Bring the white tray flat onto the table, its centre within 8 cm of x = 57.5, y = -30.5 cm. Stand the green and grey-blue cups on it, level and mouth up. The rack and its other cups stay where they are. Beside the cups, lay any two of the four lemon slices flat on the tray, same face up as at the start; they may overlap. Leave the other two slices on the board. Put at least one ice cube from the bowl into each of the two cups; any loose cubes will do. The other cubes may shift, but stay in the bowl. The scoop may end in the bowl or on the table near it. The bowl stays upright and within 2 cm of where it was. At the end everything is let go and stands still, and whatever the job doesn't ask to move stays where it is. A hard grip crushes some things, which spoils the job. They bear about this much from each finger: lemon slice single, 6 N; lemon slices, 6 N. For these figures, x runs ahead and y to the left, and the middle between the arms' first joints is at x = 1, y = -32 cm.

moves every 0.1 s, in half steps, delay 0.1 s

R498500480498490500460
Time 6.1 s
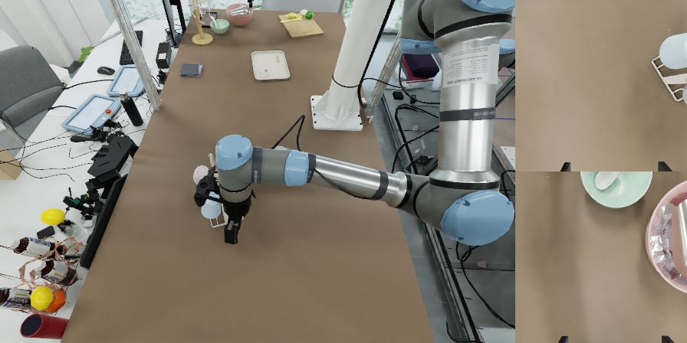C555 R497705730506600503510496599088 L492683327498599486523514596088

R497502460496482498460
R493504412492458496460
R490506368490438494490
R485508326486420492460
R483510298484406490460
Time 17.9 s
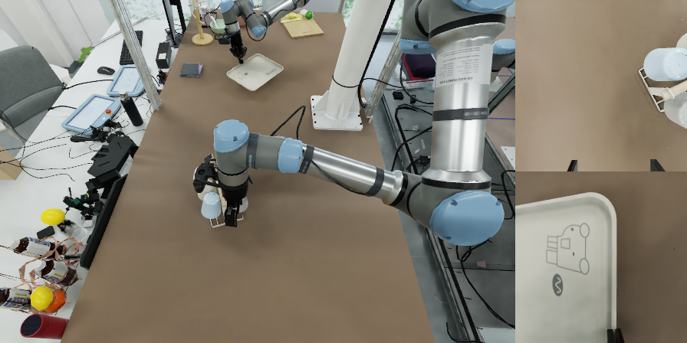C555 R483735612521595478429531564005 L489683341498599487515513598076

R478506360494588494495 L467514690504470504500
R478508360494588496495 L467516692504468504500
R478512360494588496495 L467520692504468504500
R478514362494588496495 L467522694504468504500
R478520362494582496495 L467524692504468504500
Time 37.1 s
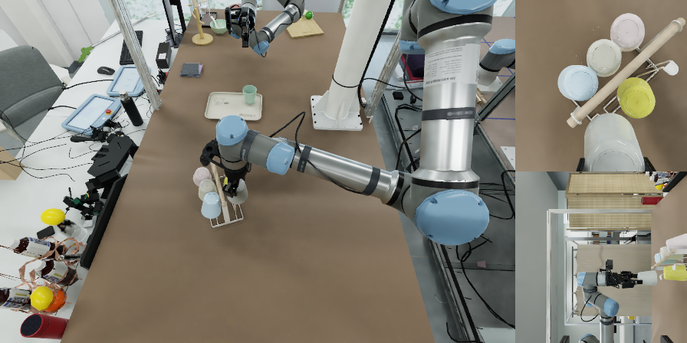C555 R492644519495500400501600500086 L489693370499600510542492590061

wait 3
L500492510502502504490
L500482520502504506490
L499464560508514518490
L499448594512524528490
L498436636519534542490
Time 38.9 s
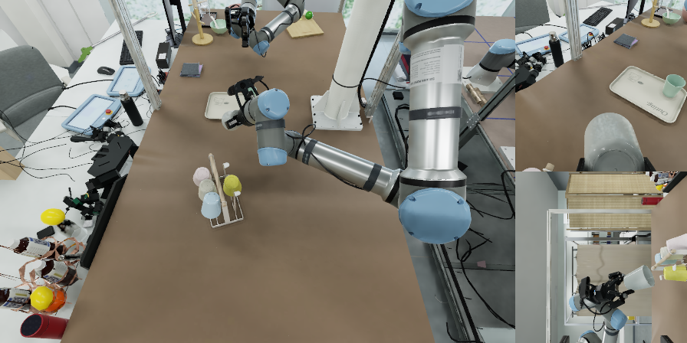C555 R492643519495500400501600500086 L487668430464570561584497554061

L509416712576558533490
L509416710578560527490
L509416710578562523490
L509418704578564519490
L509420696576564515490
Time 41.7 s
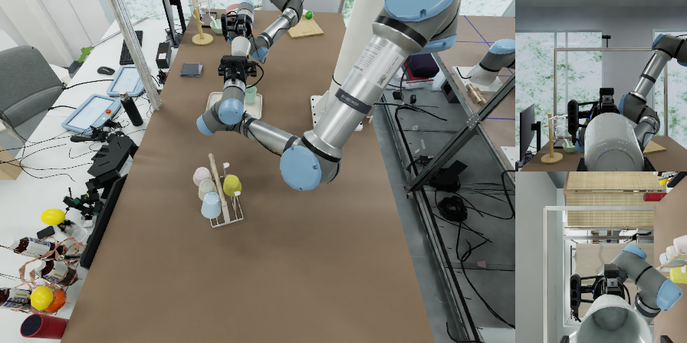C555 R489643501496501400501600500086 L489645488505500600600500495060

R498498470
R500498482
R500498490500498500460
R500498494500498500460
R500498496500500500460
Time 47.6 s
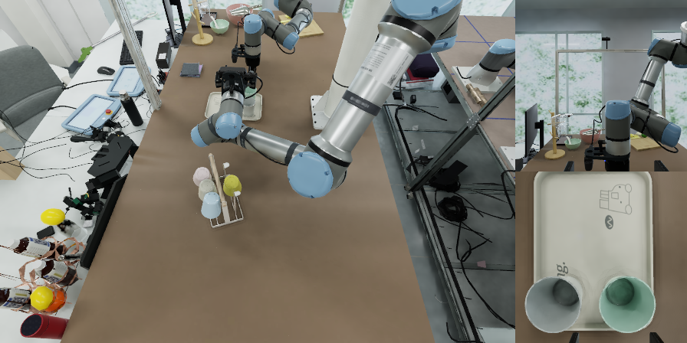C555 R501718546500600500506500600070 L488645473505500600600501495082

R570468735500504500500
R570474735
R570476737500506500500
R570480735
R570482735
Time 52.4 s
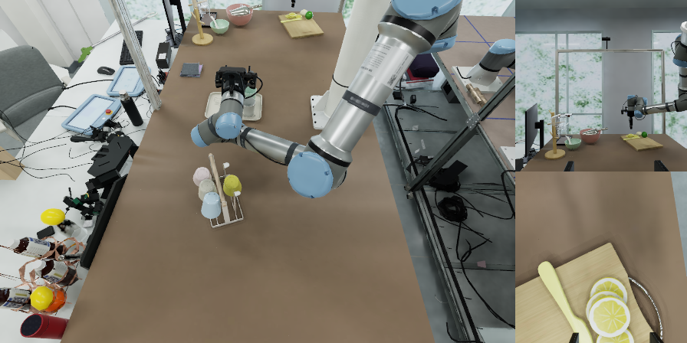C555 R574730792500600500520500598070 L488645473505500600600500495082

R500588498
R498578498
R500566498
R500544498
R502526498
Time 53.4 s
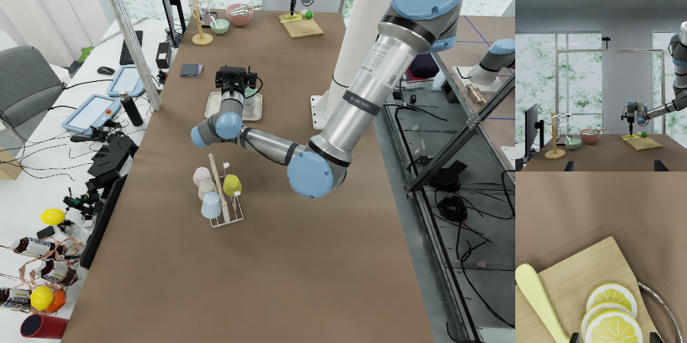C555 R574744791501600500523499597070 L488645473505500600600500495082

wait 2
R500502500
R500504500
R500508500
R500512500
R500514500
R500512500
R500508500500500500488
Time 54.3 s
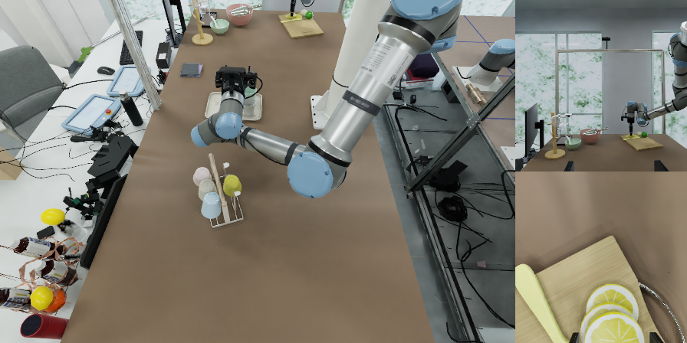C555 R574746791501600500523500597070 L488645473505500600600500495082

R500506500500500500488
R500502500500500500488
hold
hold
hold
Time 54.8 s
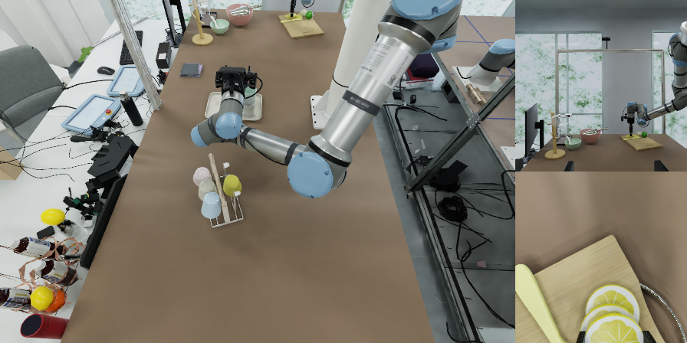C555 R574747791501600500523500597058 L488645473505500600600500495082

R500498500
R500496500
R500482500
R500468500
R502446500
R504430500
R504430500
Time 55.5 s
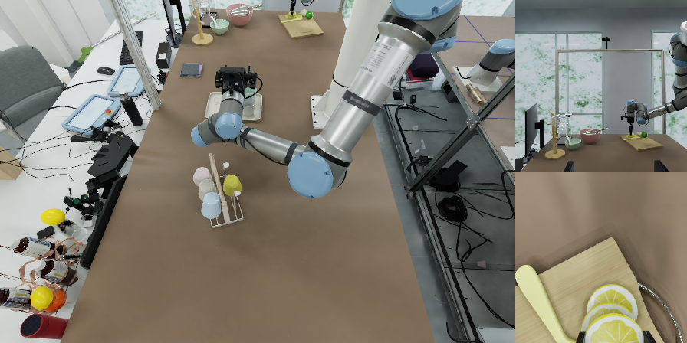C555 R574743791501600500523500597058 L488645473505500600600500495082

R504436500
R504456500
R504472500
R504486500
R502492500
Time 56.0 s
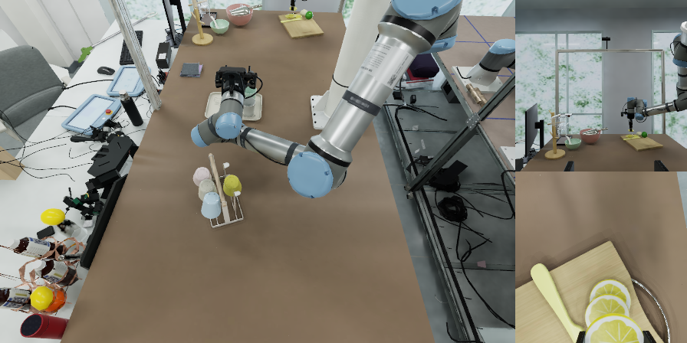C555 R574735791501600500523500597058 L488645473505500600600500495082

R502496500
hold
hold
hold
hold
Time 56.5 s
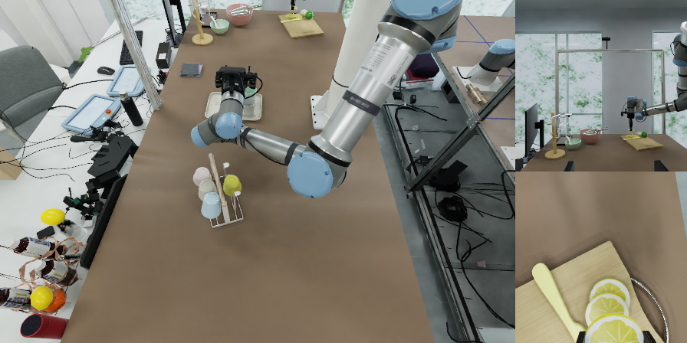C555 R574734791501600500523500597058 L488645473505500600600500495082

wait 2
R492492484
R486482468
R467468425
R452456387
R434454347
R423454319
R413462299498498502500
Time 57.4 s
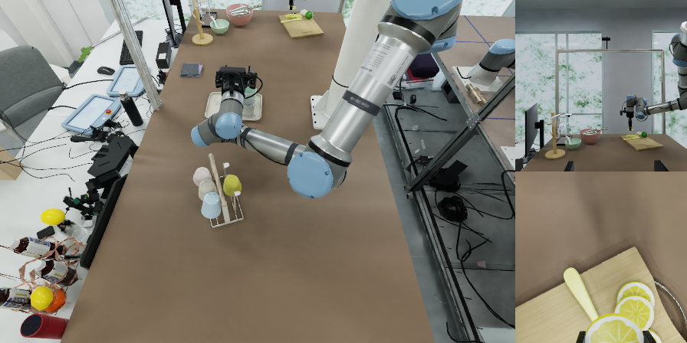C555 R569729779501600501523499597058 L488645473505500600600500495082

R409468287
R407474281498496500500
R407480279498494500500
R407484277498494500500
R407488277500494500500
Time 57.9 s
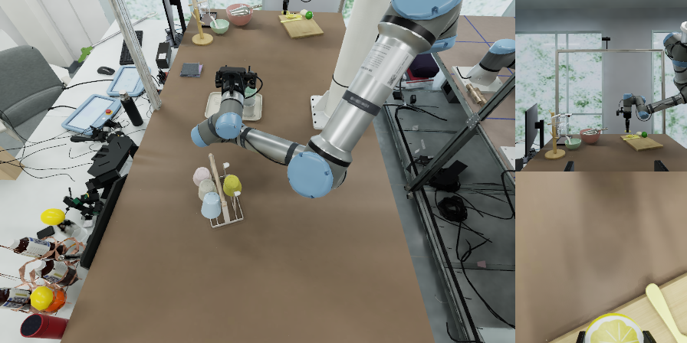C555 R555724748500600500521500598058 L488645473505500600600500495082

R407490277500494500500
R407492275500494500500
R405494275498494500500
R405496275498494500500
R405498275498494500500
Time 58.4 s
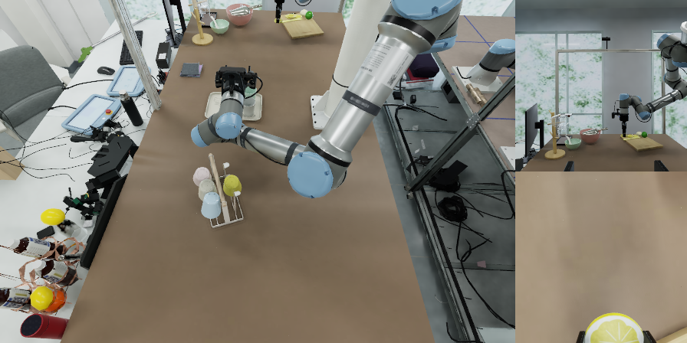C555 R541723715501600500518499598058 L488645473505500600600500495082

R405500275500494500500
R407500275500494500500
R407502275500494500500
R407504277500494500500
R407504277500494500500
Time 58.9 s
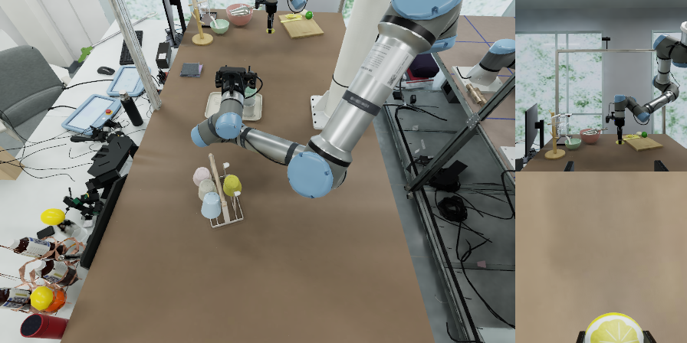C555 R526723682501600500515500599058 L488645473505500600600500495082

R405506277500494500500
R405508275500494500500
R405510275500494500500
R407512277500494500500
R407514279500494500500
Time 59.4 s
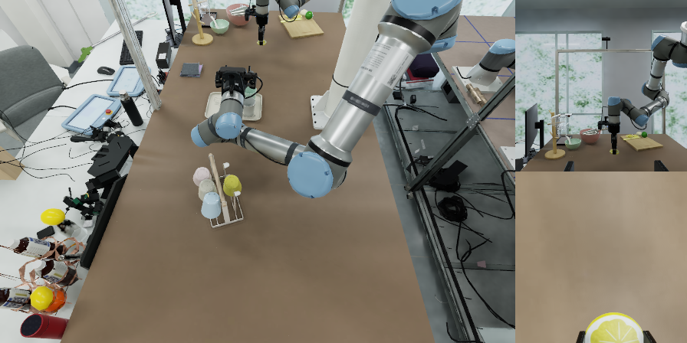C555 R512724648501600500512500599058 L488645473505500600600500495082

R407516279500494500500
R407518279500494500500
R407520277
R407522277500494500500
R407524277
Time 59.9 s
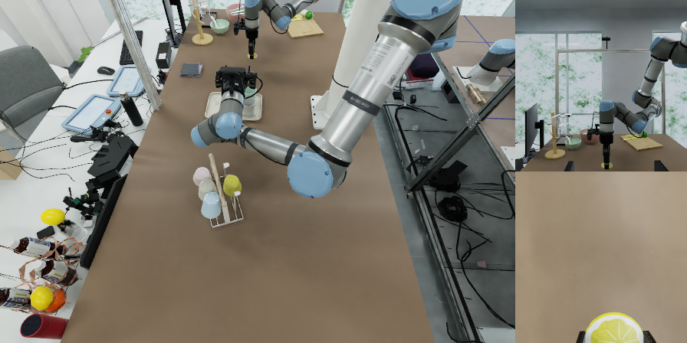C555 R497727615500600500509500600058 L488645473505500600600500495082

R407528277
R407532279
R407538279500498500500
R407542281
R409552281
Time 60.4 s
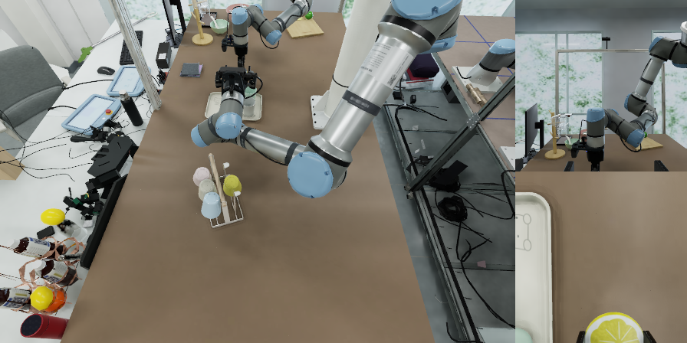C555 R483732583500600501507499600058 L488645473505500600600500495082

R411560285
R419576303
R427590319
R444590359
R462586395
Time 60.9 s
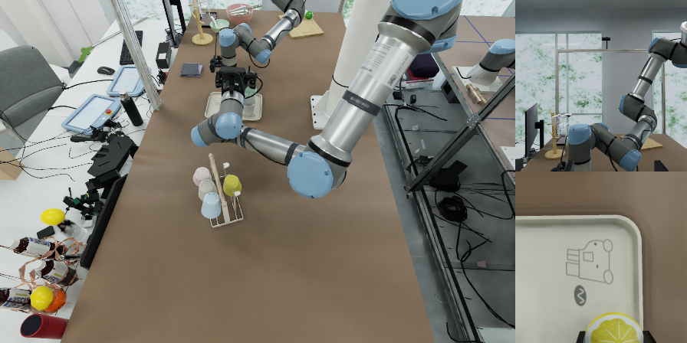C555 R470742553500600501507499600058 L488645473505500600600500495082

R477566434
R489548460
R494530478
R498518486
R500510492498498500512
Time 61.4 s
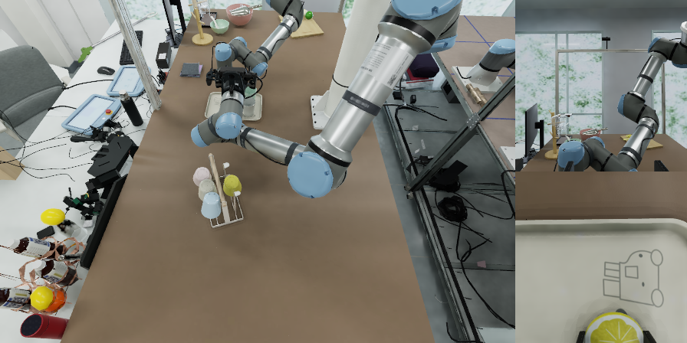C555 R466752543500600501507499600058 L488645473505500600600500495082

R500504492498498500512
R502502494498500500512
R502500494500500500512
R502500496
R502500496
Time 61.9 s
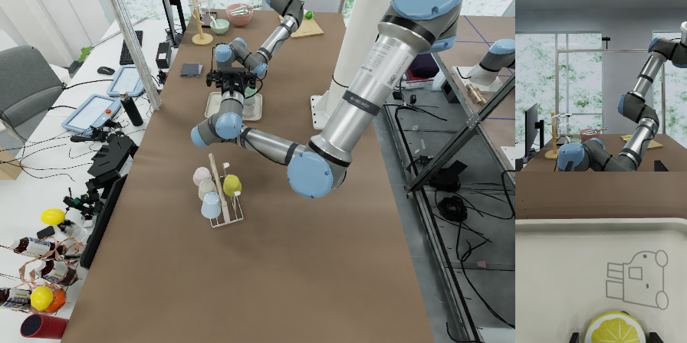C555 R466753542500600500506500600070 L488645473505500600600500495082

hold
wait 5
R502482510
R506464516
R519428546
R529398578
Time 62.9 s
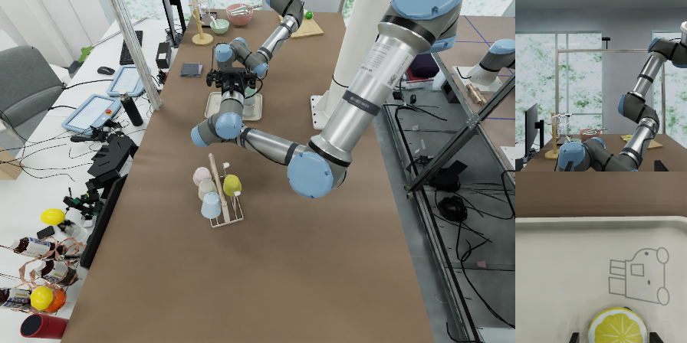C555 R467751542500600500506500600070 L488645473505500600600500495082

R546384619
R562378649500498500500
R573390677500496500500
R583400695500494500500
R589416707500492500500
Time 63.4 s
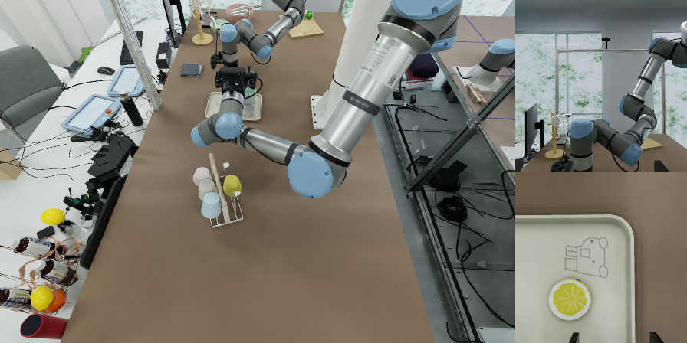C555 R473735559500600501506499600070 L488645473505500600600500495082

R591426713500492500500
R593438717500492500500
R595444719498492500500
R595452719498492500500
R597456721500490500500
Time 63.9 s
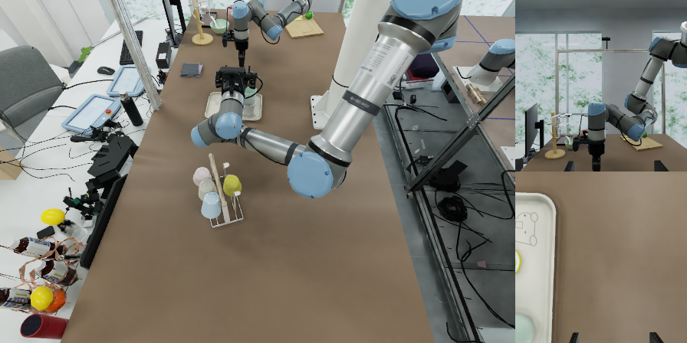C555 R487724591500600500502500600070 L488645473505500600600500495082

R597462721500490500500
R597466721500490500500
R597470719500490500500
R597474719500490500500
R597476719500490500500
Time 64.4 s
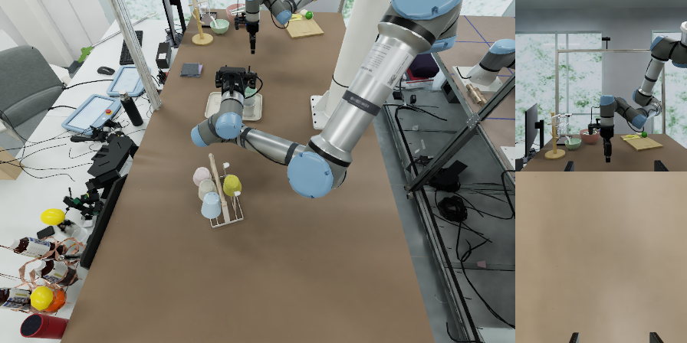C555 R501719625500600500497500600070 L488645473505500600600500495082

R597478721500492500500
R599482722498492500500
R599484722498492500500
R599488722498490500500
R599490722500490500500
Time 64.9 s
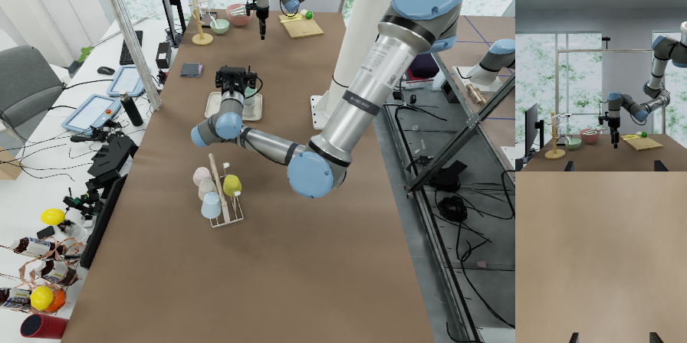C555 R515716658500600500492500600070 L488645473505500600600500495082

R599492722500490500500
R601494722500490500500
R601498722500492500500
R601500722500492500500
R601504722500492500500
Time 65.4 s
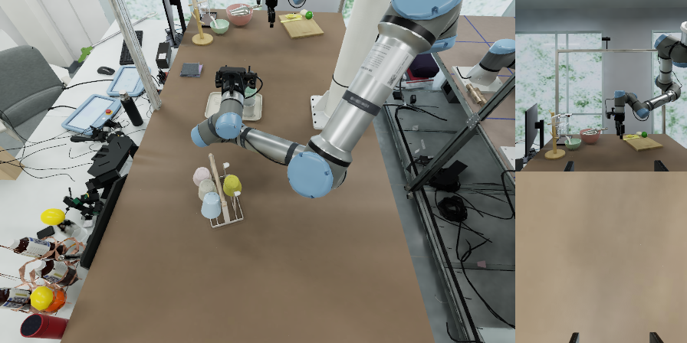C555 R529715692500600500487500599070 L488645473505500600600500495082

R603506722500492500500
R603510722500490500500
R603512722498490500500
R603514722498490500500
R603516720498492500500
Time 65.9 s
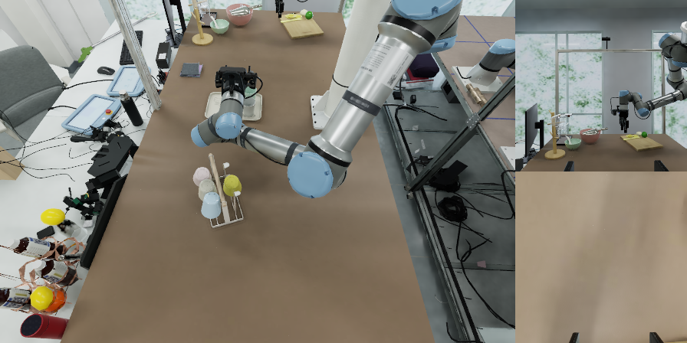C555 R544716725500600501482499598070 L488645473505500600600500495082

R603522720498492500500
R603526720500492500500
R603532718500494500500
R599536716
R595548705
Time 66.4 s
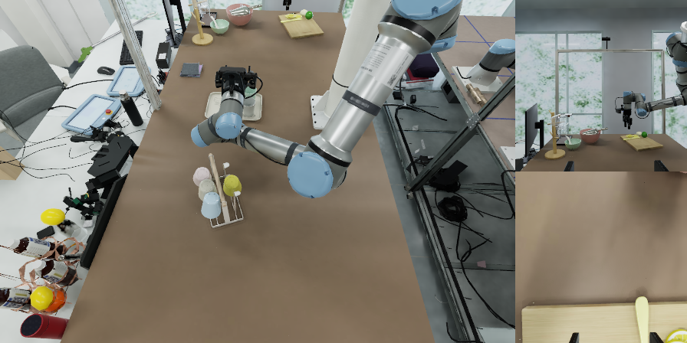C555 R558720759500600501478500598070 L488645473505500600600500495082

R591558695
R574560657
R560558625
R539542581
R523526548
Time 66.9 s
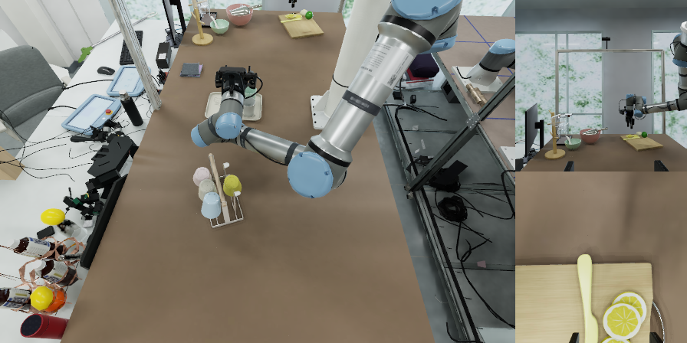C555 R571728786501600500477500597070 L488645473505500600600500495082

R512514524
R506506512
R502504506
R502502502
hold
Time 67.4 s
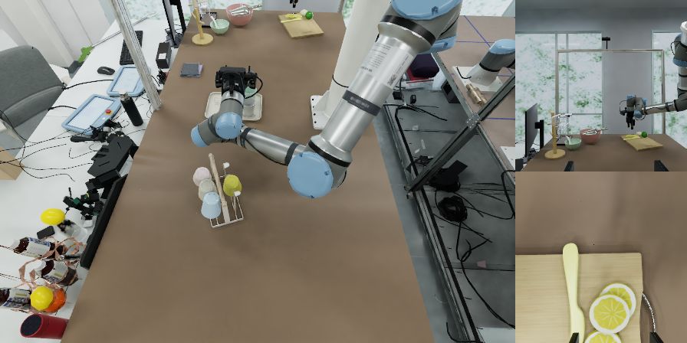C555 R573730790500600500477500597070 L488645473505500600600500495082

hold
hold
R500508498500498500500
R500518498498496500500
R500540498498494500500
R500560496498492500500
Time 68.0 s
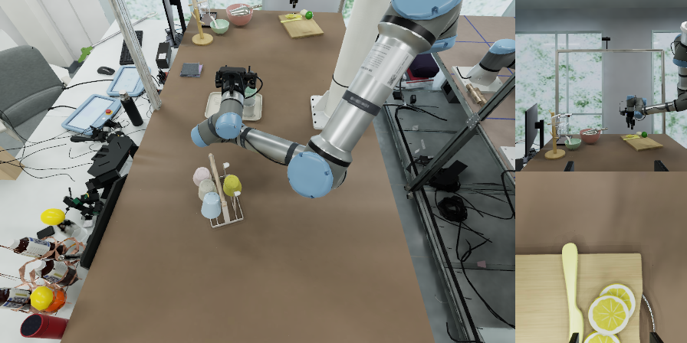C555 R573731791500600500476500597070 L488645473505500600600500495082

R496574496500490500500
R496584496500490500500
R498576496500492500500
R498564496
R500544498
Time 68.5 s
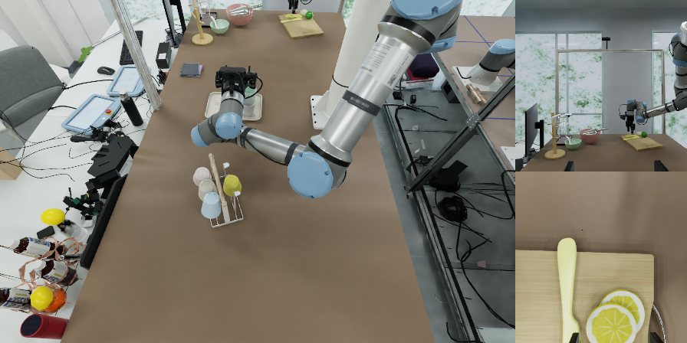C555 R572742790500600500472500596070 L488645473505500600600500495082

R498526498
R498514498
R498506498
hold
hold
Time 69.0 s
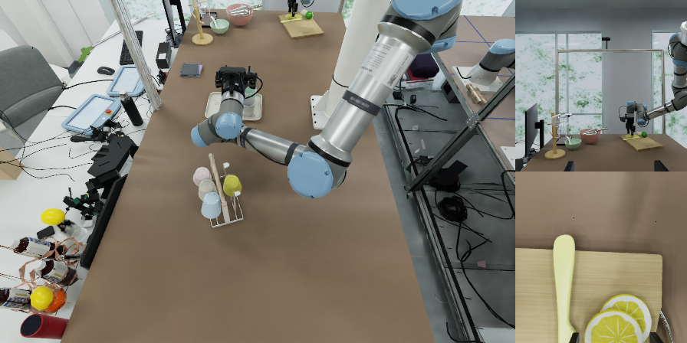C555 R572746790500600500471500596070 L488645473505500600600500495082

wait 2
R500502500
R500504500
R500510500
R500514500
R500514500
R500512500
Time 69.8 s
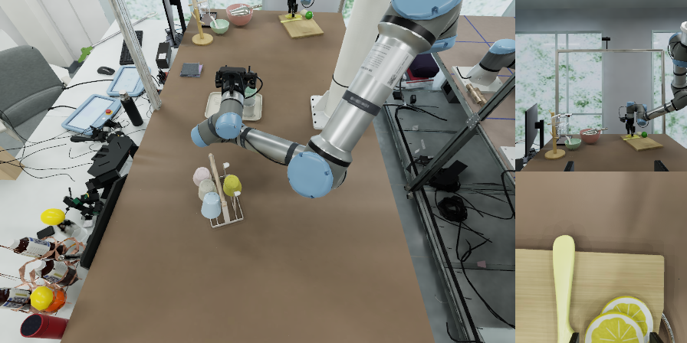C555 R572747790500600500471500596070 L488645473505500600600500495082

R500508500500500500488
R500506500500500500488
R500502500500500500488
R502502502
R502500502
